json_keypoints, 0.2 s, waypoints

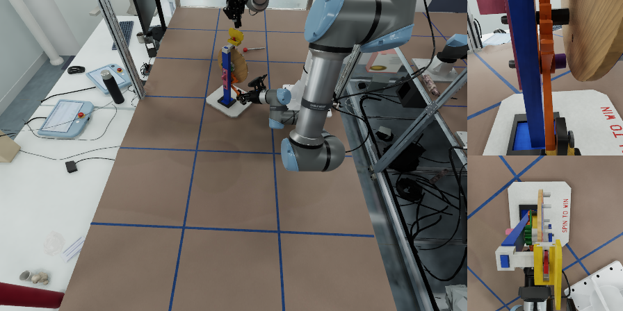R 407 -22 443, -21 17 -96, -60 -80 -1, 17. L 384 60 75, 69 -53 -50, -62 -78 -3, 28. Camera 383 1114 1006, 2 -57 -82, -100 -4 0
{"right": {"points": [432.1, -42.3, 558.7, 417.9, -7.3, 443.3, 395.6, -37.0, 443.0]}, "left": {"points": [301.3, 123.3, 134.4, 369.3, 41.5, 73.9, 398.9, 78.8, 75.5]}}

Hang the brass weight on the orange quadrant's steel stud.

{"right": {"points": [431.9, -42.2, 558.8, 417.5, -7.3, 443.5, 395.6, -36.7, 443.2]}, "left": {"points": [301.0, 123.3, 128.9, 377.6, 52.3, 69.0, 390.1, 68.0, 69.7]}}
